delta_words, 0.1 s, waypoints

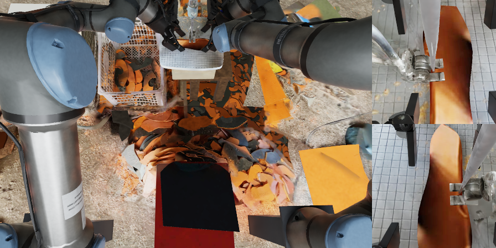R 73 739 612, -55 83 0, -1 0 100, 87. L -6 743 612, 62 79 -2, -3 0 -100, 65. Camera 758, 1 94 35, 100 -1 0

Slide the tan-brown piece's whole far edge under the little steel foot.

R down 1 tipaway 0 open 1 L right 2 away 2 tipaway 0 close 28
